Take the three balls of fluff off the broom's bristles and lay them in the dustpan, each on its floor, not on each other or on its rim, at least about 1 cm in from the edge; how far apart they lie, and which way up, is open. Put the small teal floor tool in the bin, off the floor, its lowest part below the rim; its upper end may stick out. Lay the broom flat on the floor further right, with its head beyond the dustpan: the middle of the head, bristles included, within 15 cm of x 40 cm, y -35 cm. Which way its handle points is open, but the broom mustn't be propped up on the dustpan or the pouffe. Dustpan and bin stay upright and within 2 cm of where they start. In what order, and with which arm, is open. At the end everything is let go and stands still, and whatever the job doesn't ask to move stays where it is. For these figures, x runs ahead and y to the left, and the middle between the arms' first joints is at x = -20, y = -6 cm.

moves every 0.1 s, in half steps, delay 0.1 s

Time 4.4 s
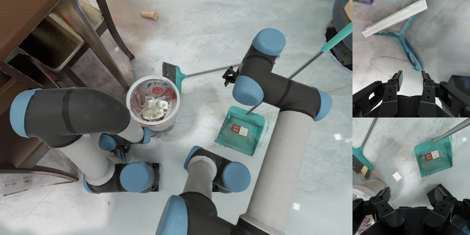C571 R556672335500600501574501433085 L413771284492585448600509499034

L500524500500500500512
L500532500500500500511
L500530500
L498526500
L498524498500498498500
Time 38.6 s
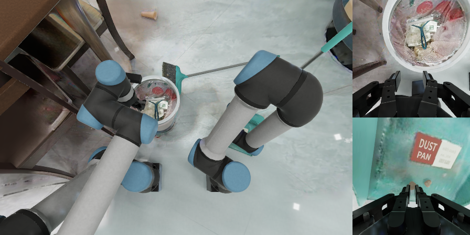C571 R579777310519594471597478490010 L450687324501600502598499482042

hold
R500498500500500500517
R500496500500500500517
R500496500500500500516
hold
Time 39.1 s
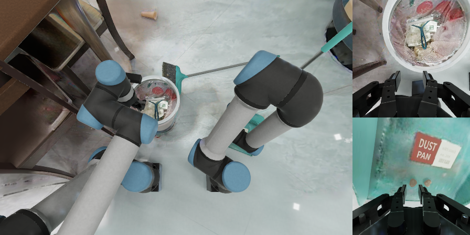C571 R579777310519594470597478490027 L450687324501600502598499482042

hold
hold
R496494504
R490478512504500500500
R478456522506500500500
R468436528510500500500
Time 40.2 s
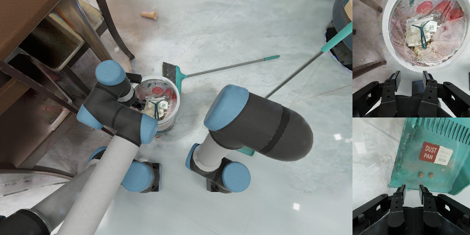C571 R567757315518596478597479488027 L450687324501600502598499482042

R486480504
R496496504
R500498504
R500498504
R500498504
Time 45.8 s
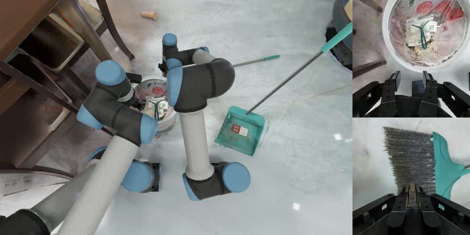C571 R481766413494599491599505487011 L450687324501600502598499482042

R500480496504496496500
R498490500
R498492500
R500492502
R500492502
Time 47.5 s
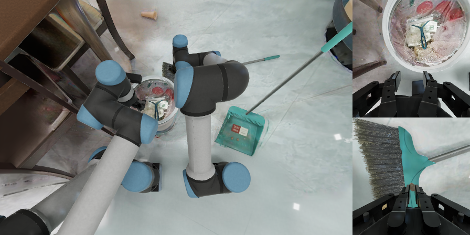C571 R506760403500600493600500492011 L450687324501600502598499482042

R693476377498492490500
R687476355498492490500
R673480333496492490500
R655484317494492490500
R631490307492492490500
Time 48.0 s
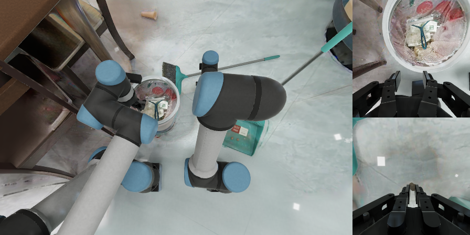C571 R546755370508599490600492499011 L450687324501600502598499482042

R607496303492492492500
R579500311492494494500
R555504324492494494500
R535504344492494496500
R521506370492496496500
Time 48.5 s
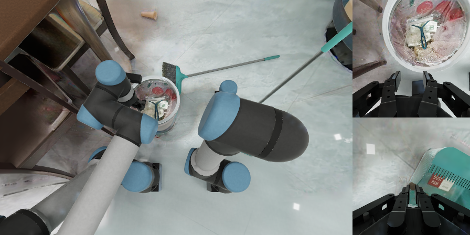C571 R563755328514598485599487505011 L450687324501600502598499482042

R511506402494498498500
R506504440
R502502474
R502500494
hold
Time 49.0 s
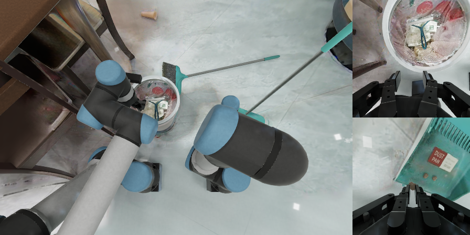C571 R564755315515597482599486507011 L450687324501600502598499482042

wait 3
R504512500498500504500
R514538498496500512500
R526572496496500524500
R534596490496502532500
R530602486500504534500
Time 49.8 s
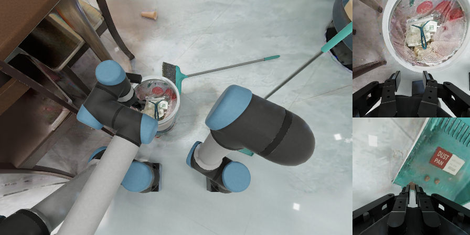C571 R568765314504598480600498507011 L450687324501600502598499482042

R522590482502504530500
R512562486504502522500
R504530492502500510500
R500508498
hold
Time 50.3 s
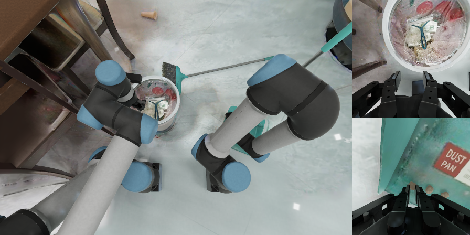C571 R571778312490598482599512505011 L450687324501600502598499482042

hold
hold
R500498500500500502525
R500496500500500502525
R500496500500500500523
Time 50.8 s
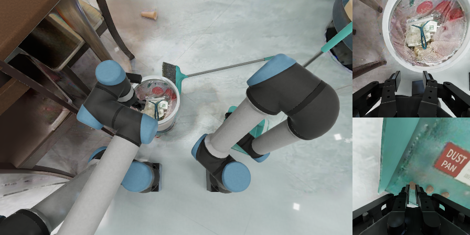C571 R571777311489598482599513505025 L450687324501600502598499482042

R500498502500500498511
hold
hold
hold
R500490506500490498500
R498466518500460490500
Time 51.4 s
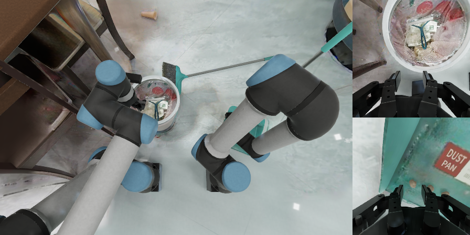C571 R571776312491598481599511509036 L450687324501600502598499482042

R492432534500424480500
R482402548502396474500
R470388552502390472500
R464392546500402474500
R470422530500432480500
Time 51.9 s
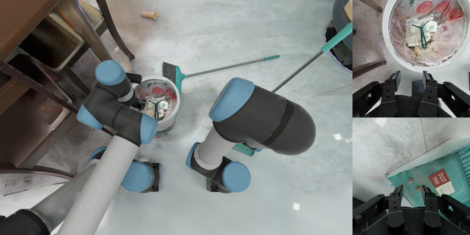C571 R566758320520597485572496569036 L450687324501600502598499482042

R484460514500468490500
R496490504500492498500
hold
hold
hold
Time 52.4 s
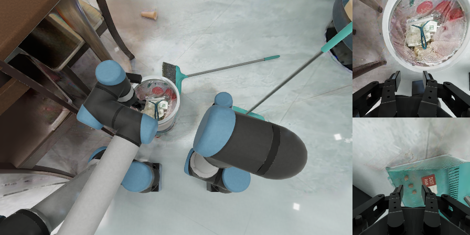C571 R564753322526596488562494579036 L450687324501600502598499482042

hold
R500500512502498500500
R498500540500492504500
R495500582500482506500
R489502626498470510500
R479506660500462512500
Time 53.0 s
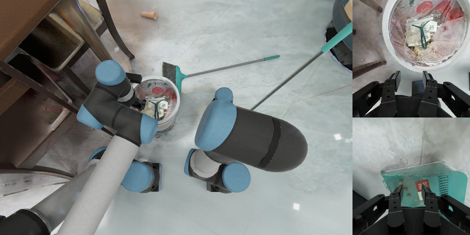C571 R564753334524597490554495584036 L450687324501600502598499482042

R465512684498456516500
R450518702498452518500
R432528711498448518500
R416536709500446518500
R402542699500444518500
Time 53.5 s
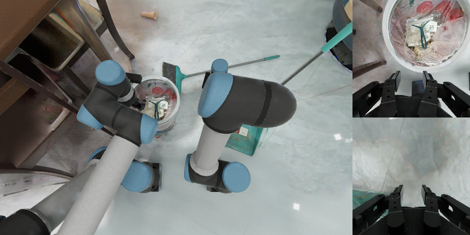C571 R552757379513599497520501598036 L450687324501600502598499482042

R393546683500446518500
R389548663500450516500
R393548635500456514500
R403544607500464510500
R423536575500472508500
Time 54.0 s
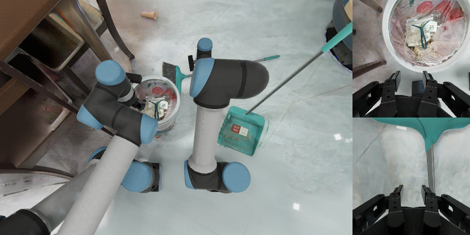C571 R529766414502600500483500599036 L450687324501600502598499482042

R448524544498482504500
R476512518498492502500
R494506504
R500504498
R498504498
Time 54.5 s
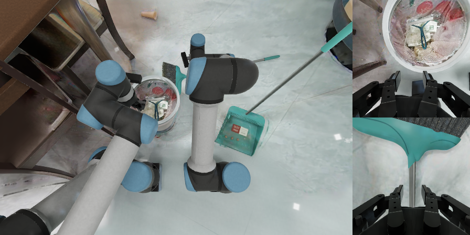C571 R523769420500600500476500597036 L450687324501600502598499482042

R498504498
R500504498
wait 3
R500514500
R500524500
R500534500
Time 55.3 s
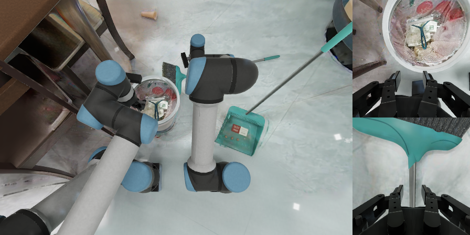C571 R523771420500600500476500597036 L450687324501600502598499482042

R500532502
R500534502
R500532502
R500530502
R500520502
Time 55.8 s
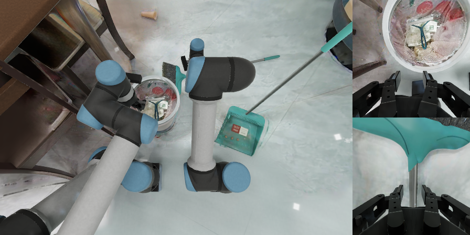C571 R523779419500600499476501597036 L450687324501600502598499482042

R500510504
R500504504
hold
hold
R500496502502500500464
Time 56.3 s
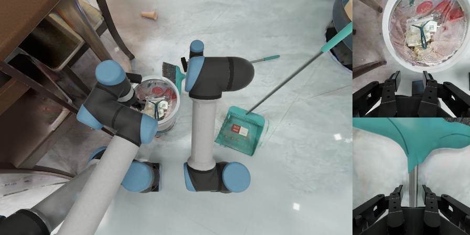C571 R523780419500600499476501597036 L450687324501600502598499482042

R500494502502500500464
R500494502500500500466
R500492502500500500482
R504482506500500500484
R506472510500500500484
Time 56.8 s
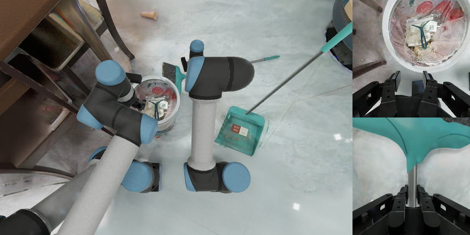C571 R523780419500600499476501597016 L450687324501600502598499482042

R508464516500500500484
R508462518
R510460518
R510460518
R510464516
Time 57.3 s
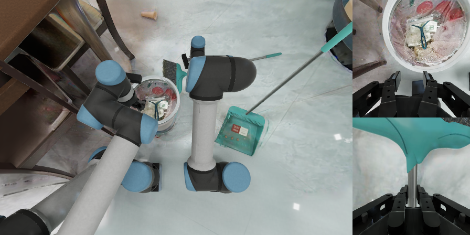C571 R524774422500600499476501597016 L450687324501600502598499482042

R506476512
R504484508
R502488506
R502488506
R502492504
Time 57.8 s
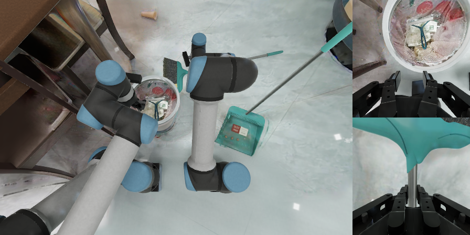C571 R525771423500600499476501597016 L450687324501600502598499482042

R502496502
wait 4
R502500500500498500490
R506500502500494500490
R512500506500488500490
R518500512500480500490
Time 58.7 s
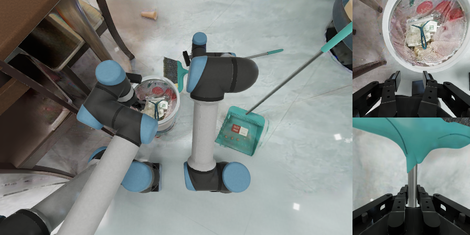C571 R526771424500600500473500596016 L450687324501600502598499482042

R524502514500474500490
R530506516500468500490
R536508516500464500490
R542508520498458500490
R546510520498456500490
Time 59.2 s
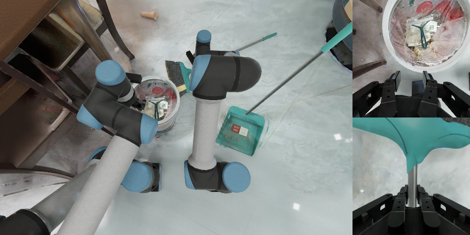C571 R533770428500600501449500586016 L450687324501600502598499482042

R548510520498452500490
R550512520498450500490
R552510520498448500490
R554512520498450500490
R554512518498450500490
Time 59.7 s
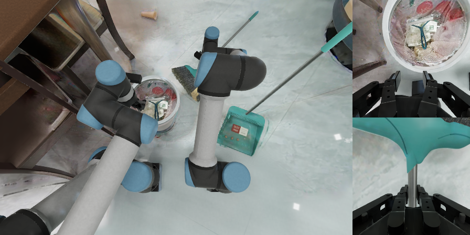C571 R545770433500600500420500561016 L450687324501600502598499482042

R554512518498450500490
R552510516498450500490
R550510514498452500490
R546512512498456500490
R544512510498460500490
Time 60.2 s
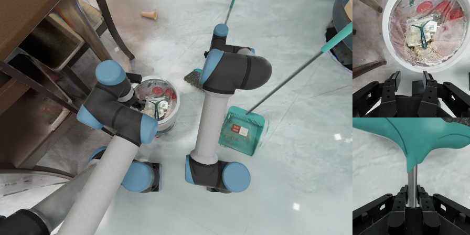C571 R557770437500600500404500527016 L450687324501600502598499482042

R540512508498464500490
R534510506498470500490
R528512506498476500490
R520510504498482502490
R512512500498488502490
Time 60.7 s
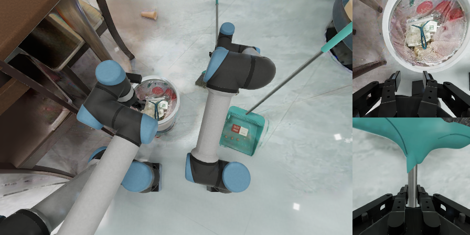C571 R564770440500600500400500504016 L450687324501600502598499482042

R504510498
R502512496
R500510496
R500512496
R498510496
R498510496
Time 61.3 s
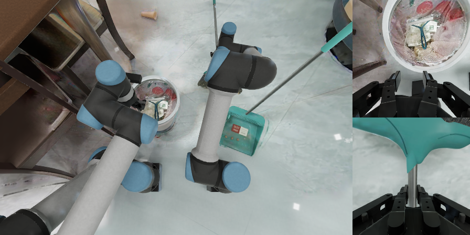C571 R565771440500600500400500502016 L450687324501600502598499482042

R498506498
R498506498
R498504498
hold
hold
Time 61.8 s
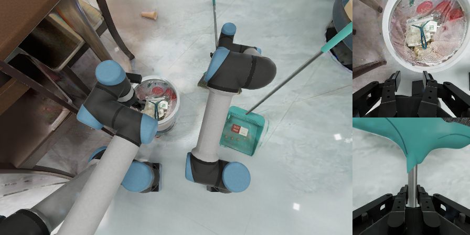C571 R565772439500600499400500502016 L450687324501600502598499482042

R500506500
R500512500
R500516500
R500514500
R500512500
R500510500
R500510500
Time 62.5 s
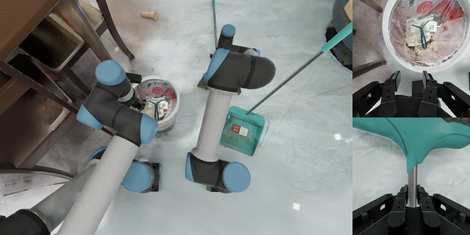C571 R565775439499600499400500502016 L450687324501600502598499482042

R500508500
R500508500
R500508500
R500508500
R500506502
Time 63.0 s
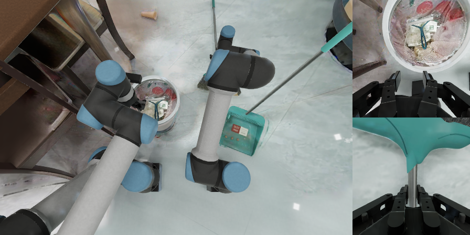C571 R565776439499600499400500502016 L450687324501600502598499482042

R500506500
R500506500
R500506500
R500506502
R500504502
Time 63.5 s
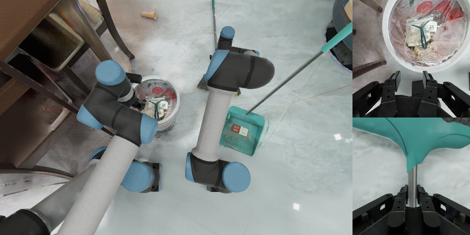C571 R565778439499600499400499502016 L450687324501600502598499482042

R500504502
hold
R500502502502500498528
R500498500502500500528
R500498500500500500528
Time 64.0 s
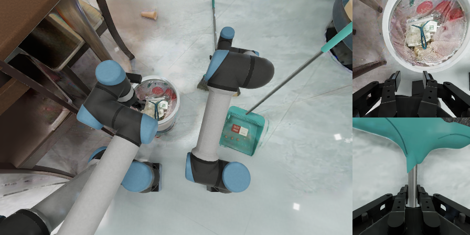C571 R565778439500600500400500502026 L450687324501600502598499482042

R498496500500500500518
R500496502500500498506
hold
hold
hold
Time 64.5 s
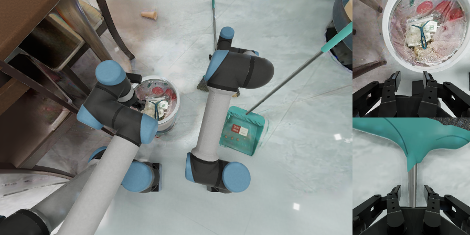C571 R565778439500600500400500502044 L450687324501600502598499482042

R500446504
R498330504
R496224492
R496288490
R494350486
R496444494
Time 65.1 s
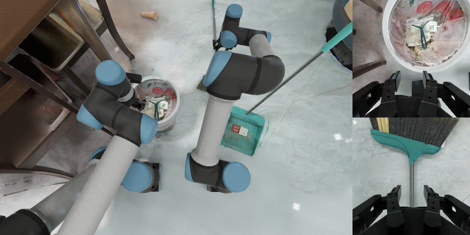C571 R564742438500600499400500502044 L450687324501600502598499482042

R498454496
hold
hold
hold
hold
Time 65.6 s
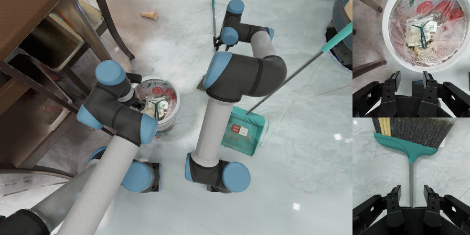C571 R564736437500600500400500502044 L450687324501600502598499482042

hold
hold
hold
hold
hold
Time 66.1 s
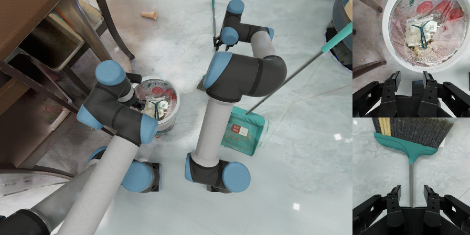C571 R564736437500600500400500502044 L450687324501600502598499482042

hold
hold
hold
hold
hold
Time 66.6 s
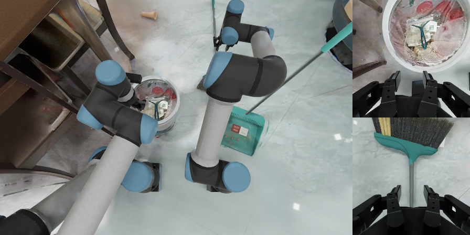C571 R564736437500600500400500502044 L450687324501600502598499482042

done
